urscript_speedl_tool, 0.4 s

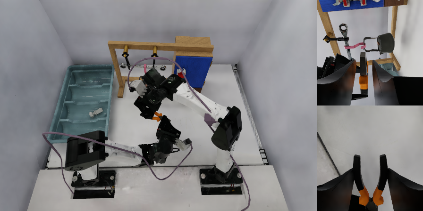R -44 735 425, -54 84 8, 36 15 92, 56. L 38 748 390, 32 11 94, -7 99 -9, 29. Camera 942, 1 85 53, 100 -1 0

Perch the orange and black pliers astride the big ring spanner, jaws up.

speedl(in_tool([0.000, 0.000, 0.000, 0.00, 0.00, 0.00]), a=5) # right
rq_move(213) # right
speedl(in_tool([-0.001, -0.001, 0.000, 0.00, 0.00, 0.00]), a=5) # left
rq_move(174) # left
